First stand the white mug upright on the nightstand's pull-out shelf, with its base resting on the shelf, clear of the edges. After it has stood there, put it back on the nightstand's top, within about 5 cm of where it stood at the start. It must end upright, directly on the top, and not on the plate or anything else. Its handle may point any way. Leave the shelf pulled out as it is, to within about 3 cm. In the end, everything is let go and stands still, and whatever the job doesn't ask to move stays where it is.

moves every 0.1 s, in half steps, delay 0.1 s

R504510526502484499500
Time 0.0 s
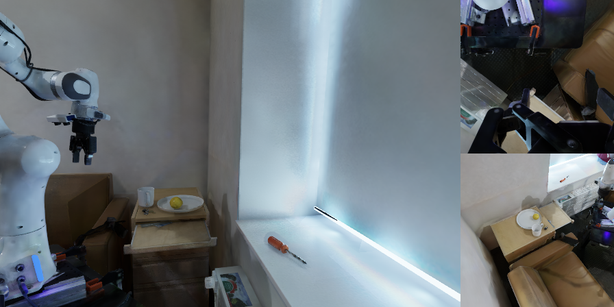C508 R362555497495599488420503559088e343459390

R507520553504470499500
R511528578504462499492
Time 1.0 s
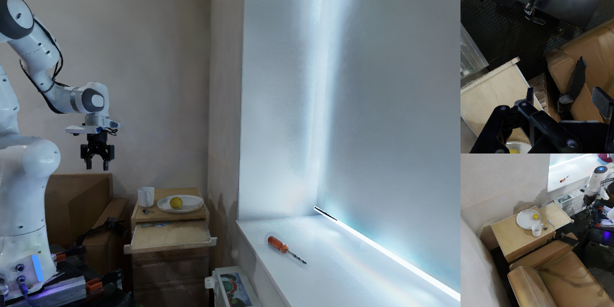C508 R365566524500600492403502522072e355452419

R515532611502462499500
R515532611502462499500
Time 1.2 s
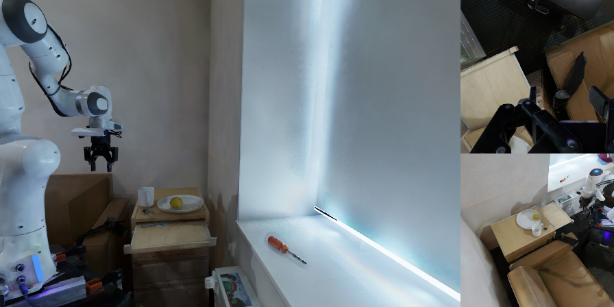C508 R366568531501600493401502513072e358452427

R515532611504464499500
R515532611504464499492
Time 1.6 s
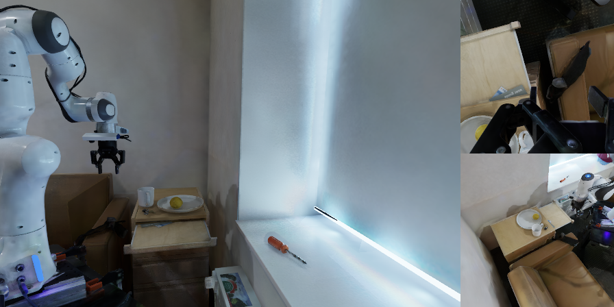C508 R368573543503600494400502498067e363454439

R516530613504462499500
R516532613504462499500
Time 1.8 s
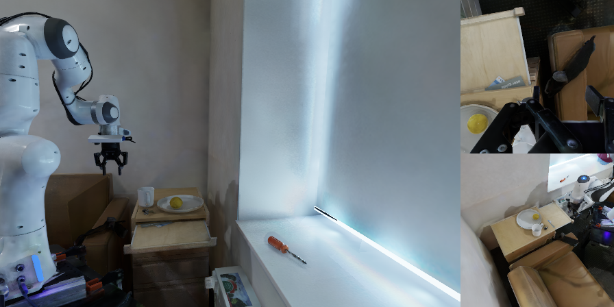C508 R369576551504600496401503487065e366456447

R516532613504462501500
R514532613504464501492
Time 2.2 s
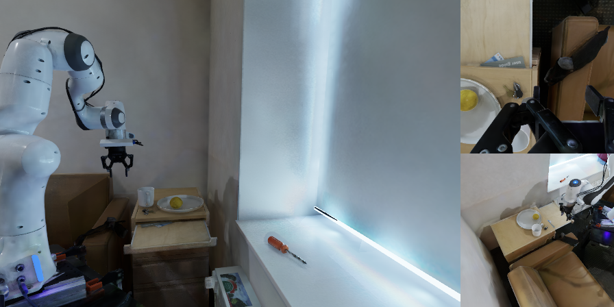C508 R371581565504600498405504470057e371462459

R513532616504462499500
R511532616504462499500
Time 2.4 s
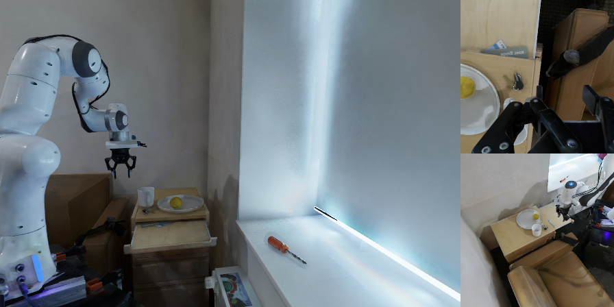C508 R372583572505600499408504462057e373465464

R510532615504462499500
R511532612504468499494
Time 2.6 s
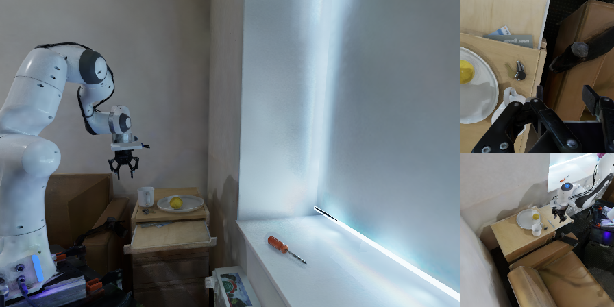C508 R373586579505600501412505454057e375470470

R513530611502472499494
R513530609502474499495
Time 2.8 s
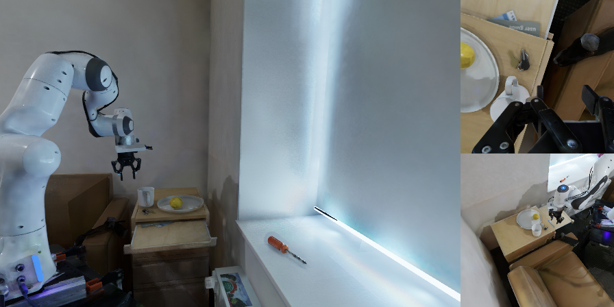C508 R374589586505600503415505448050e376474475

R514528607499482498500
R513526599499488498500
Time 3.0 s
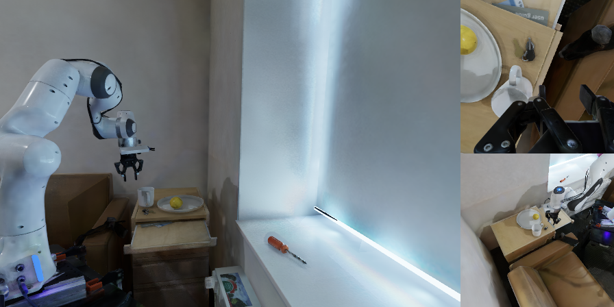C508 R374591592504600504418505443050e378480479

R515522590499494498500
R515518577
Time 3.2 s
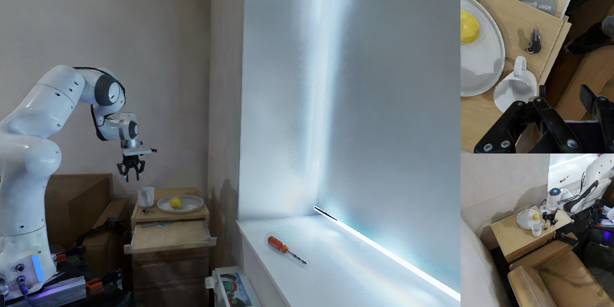C508 R374593597503600504418505442050e378484483

R515512560
R514506550498496494500
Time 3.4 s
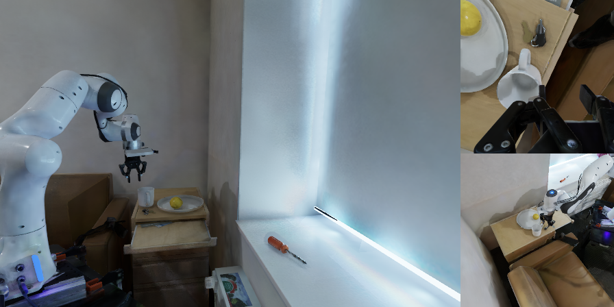C508 R375594602503600504418505442050e378488486

R512504544498496494500
R512500538498496494500
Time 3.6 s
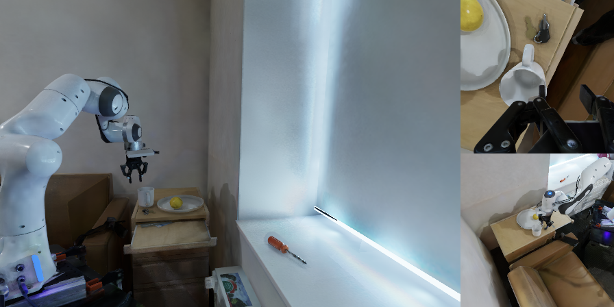C508 R375596605503600504419505442050e378492489

R511500534
R512500532
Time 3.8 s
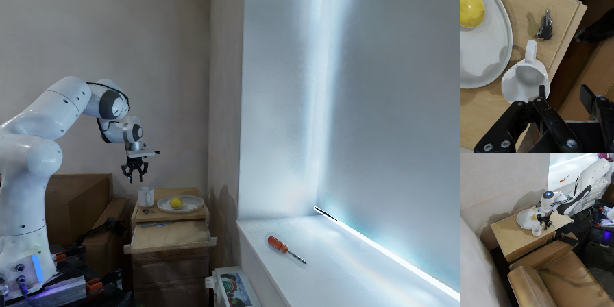C508 R375596607503600504419505442050e378494490

R512500532
R514500529
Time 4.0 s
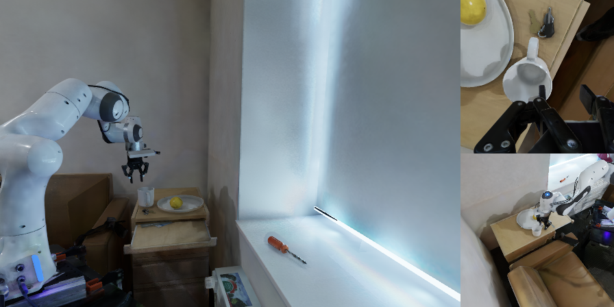C508 R375597608503600504419505442050e378496491

R513500525
R511498520
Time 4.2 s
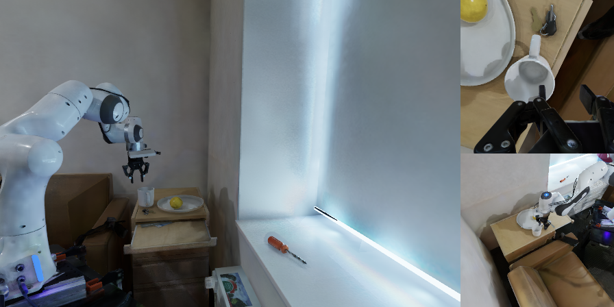C508 R376597610503600504419505442050e377498492

R511496513
R509492510
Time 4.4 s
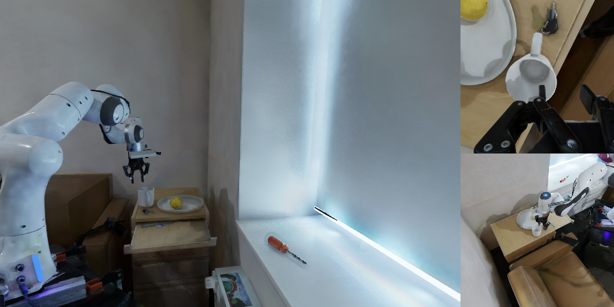C508 R376598610503600504419504442050e377499492

R511492507
R511490507
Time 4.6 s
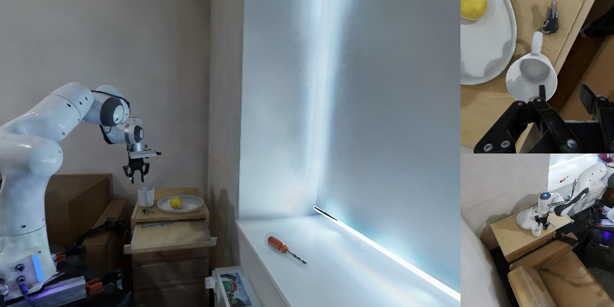C508 R376598611503600504419505442050e377499493

R508492506
R504496505
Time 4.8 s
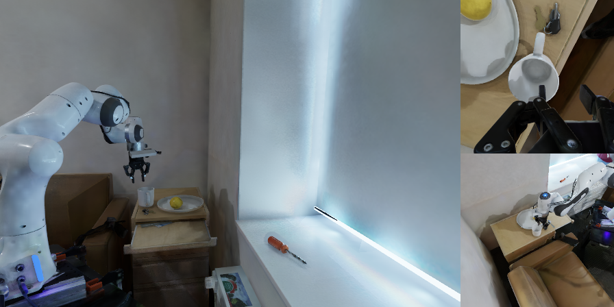C508 R377597611505600503419506441050e377500493

hold
hold
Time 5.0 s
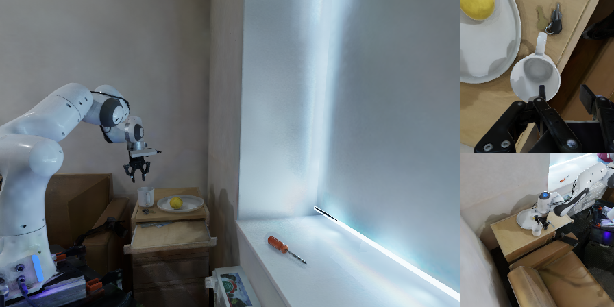C508 R377596612505600503420506441050e376500493

hold
hold
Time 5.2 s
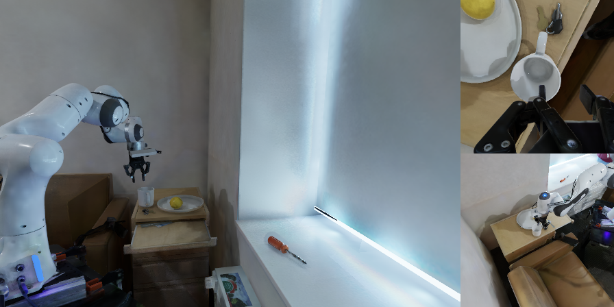C508 R377597612505600503420506441050e376500493

hold
hold
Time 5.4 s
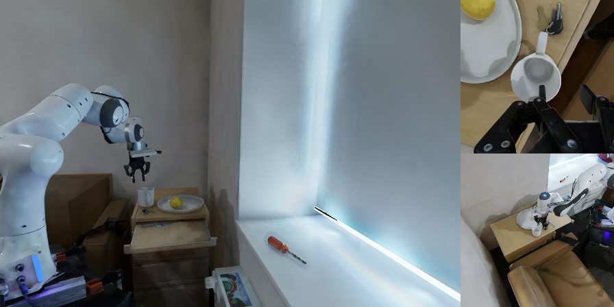C508 R377597612505600503420506441050e376501493

hold
R496518499
R492536501
R490558503
R491570505
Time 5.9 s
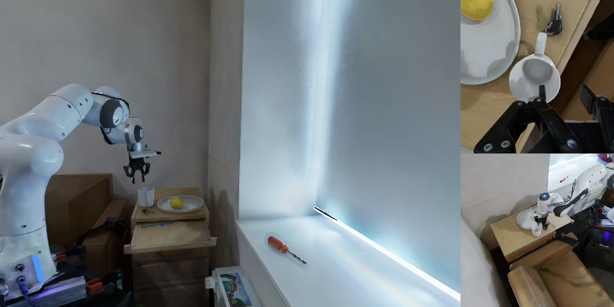C508 R376599611505600502420505440050e376502494

R493568511
R498558513
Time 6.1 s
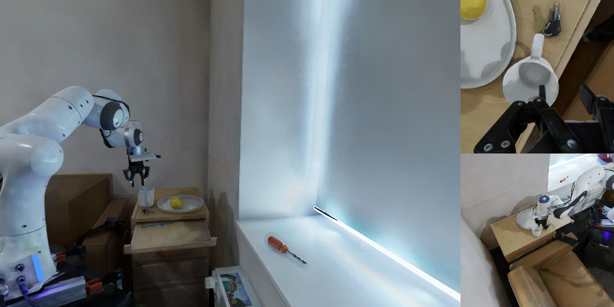C508 R376606610505600501420505440050e376504495

R499546515
R501534515504504501500
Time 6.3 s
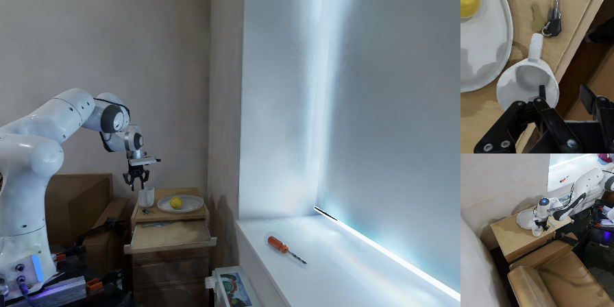C508 R376609610505600501420505440050e376506495

R501528515504504501500
R501524515506504500500
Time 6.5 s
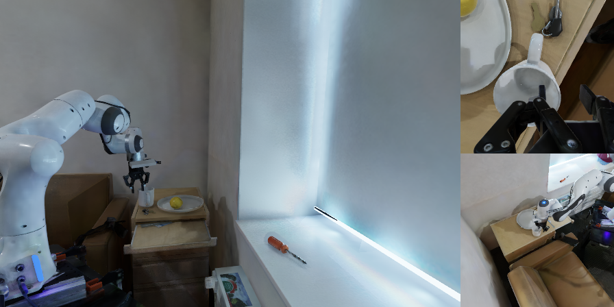C508 R376612610505600500420504440050e376508496

R499516515506502500500
R498516513506502500500
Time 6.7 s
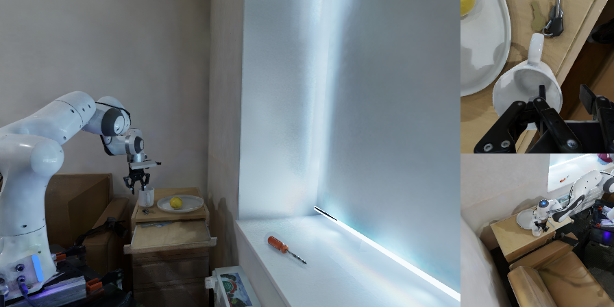C508 R376613611505600501420504440050e376509496

R498516513
R500520513
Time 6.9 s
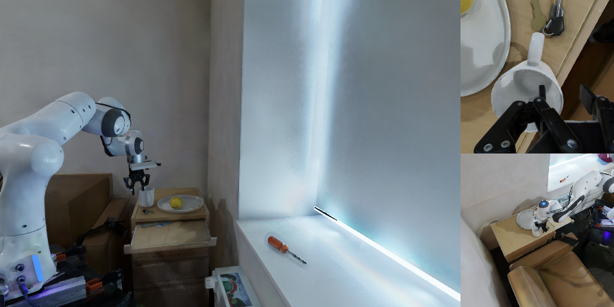C508 R376614611505600501420504440050e376510497

R500518513
R499512511504502501460
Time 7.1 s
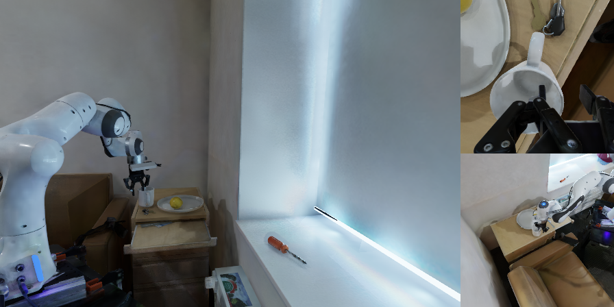C508 R376615611505600501420504440050e376510497

R497506511504502501460
R497502511504502501460
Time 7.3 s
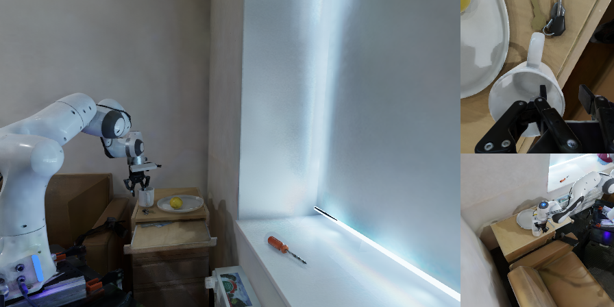C508 R376616611505600501420504440043e376511497

R497502511504502501463
R497502509504502501473
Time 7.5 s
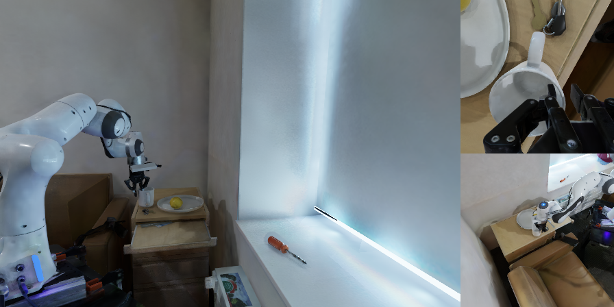C508 R376616611505600501420505440017e376511497

R499504509504502501483
R497504503502502499493
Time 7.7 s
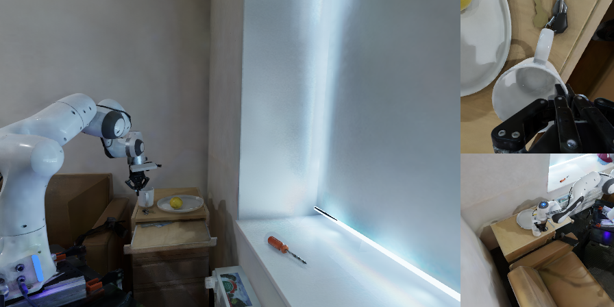C508 R376616612505600503420505440006e376511497

R498506501502502499495
R498506501502502499495
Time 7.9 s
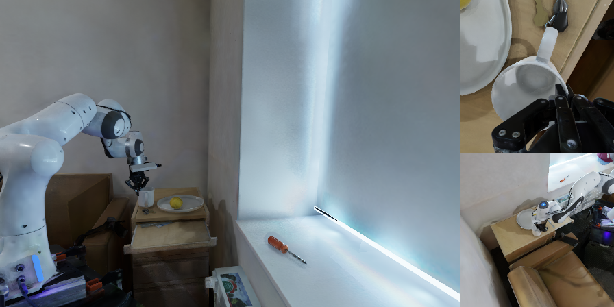C508 R376616612505600503420506440006e376511497

R500504500500502500495
R500504500
